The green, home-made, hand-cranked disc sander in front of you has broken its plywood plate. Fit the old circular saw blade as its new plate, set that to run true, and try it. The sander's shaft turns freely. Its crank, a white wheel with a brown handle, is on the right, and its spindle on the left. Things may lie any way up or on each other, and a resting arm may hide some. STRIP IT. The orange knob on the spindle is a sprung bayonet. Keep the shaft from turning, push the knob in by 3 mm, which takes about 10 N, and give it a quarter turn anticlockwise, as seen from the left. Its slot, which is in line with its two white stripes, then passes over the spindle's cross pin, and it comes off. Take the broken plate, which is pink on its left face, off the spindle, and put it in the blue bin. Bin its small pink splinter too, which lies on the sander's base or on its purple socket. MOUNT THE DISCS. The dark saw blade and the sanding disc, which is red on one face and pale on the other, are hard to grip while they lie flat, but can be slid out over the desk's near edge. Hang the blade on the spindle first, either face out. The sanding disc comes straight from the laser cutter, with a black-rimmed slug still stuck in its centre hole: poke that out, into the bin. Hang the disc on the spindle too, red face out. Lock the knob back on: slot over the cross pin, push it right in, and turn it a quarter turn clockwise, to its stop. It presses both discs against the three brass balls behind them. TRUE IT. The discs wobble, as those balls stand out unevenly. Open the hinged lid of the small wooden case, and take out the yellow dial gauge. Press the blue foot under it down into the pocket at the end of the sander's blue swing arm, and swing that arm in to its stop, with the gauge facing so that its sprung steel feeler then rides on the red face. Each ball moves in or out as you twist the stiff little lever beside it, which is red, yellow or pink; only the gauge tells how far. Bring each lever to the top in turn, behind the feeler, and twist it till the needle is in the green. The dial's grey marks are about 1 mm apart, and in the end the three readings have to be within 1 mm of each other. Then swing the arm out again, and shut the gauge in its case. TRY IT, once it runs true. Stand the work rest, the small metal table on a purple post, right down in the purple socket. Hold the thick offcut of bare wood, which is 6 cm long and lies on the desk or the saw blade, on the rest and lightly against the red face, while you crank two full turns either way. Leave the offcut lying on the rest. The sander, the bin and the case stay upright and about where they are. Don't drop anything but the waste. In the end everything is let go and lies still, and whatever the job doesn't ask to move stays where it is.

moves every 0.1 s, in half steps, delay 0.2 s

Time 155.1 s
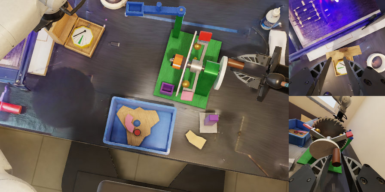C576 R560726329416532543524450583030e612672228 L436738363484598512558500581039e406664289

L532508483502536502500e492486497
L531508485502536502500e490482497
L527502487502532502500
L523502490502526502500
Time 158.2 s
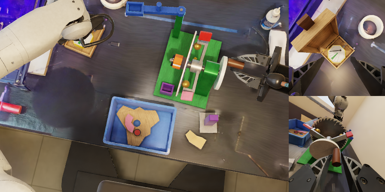C576 R560726329416532543524450583030e612672228 L452750359491597522593500538080e406663290

L500518502
L500514502
L500516504
L500516502
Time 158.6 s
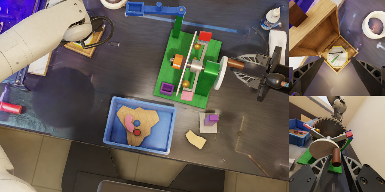C576 R560726329416532543524450583030e612672228 L452756360491597522592500538080e408665290

L502514502
L502512502
L502510502
L500510502
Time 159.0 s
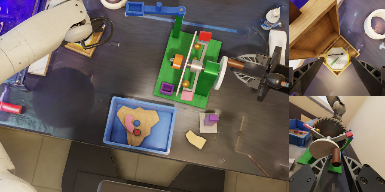C576 R560726329416532543524450583030e612672228 L451758361491597522592500538080e409666291

L500510502
L502508500
L502502500
hold
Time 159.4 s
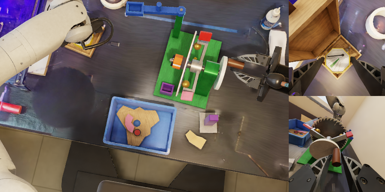C576 R560726329416532543524450583030e612672228 L451760361491597522592500538080e409667291

hold
hold
L504500502494502499460
L504500502487504495460
L502498504492500497460
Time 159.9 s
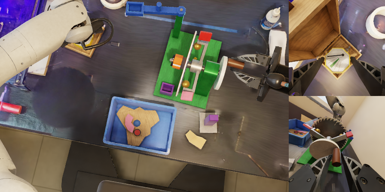C576 R560726329416532543524450583030e612672228 L451761361491597521593500537074e410667291

L502496504498498498460
L504472502500500500460
L504446502500502500460
L509436505504512500490
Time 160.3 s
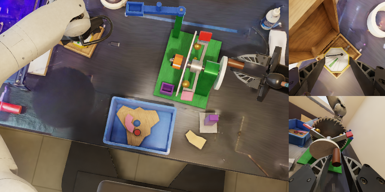C576 R560726329416532543524450583030e612672228 L451760361493599516593501537066e411667292

L512440503504520500490
L518448498504528502490
L520452500504534502490
L522456498504536502490
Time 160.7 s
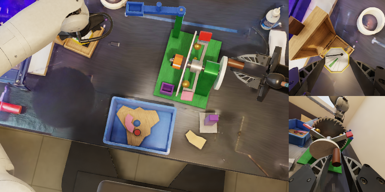C576 R560726329416532543524450583030e612672228 L454750360494598517597501526066e408663291

L520456498504534502490
L522456498504534502490
L522456498504534502490e489494493
L520458498504534502490e491494495
